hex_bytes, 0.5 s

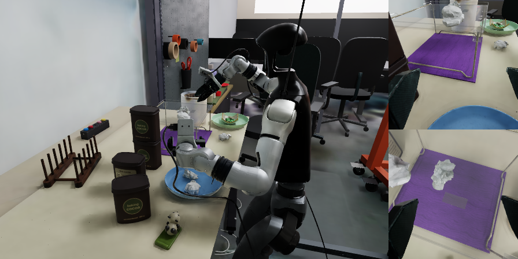R 15 309 1116, -77 64 -6, -8 0 100, 85. L -27 366 806, 1 16 99, 100 0 -1, 85. Camera 506, 0 38 92, 100 0 0

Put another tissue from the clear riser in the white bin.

80F76888383B7C07CC003800800800800800800024
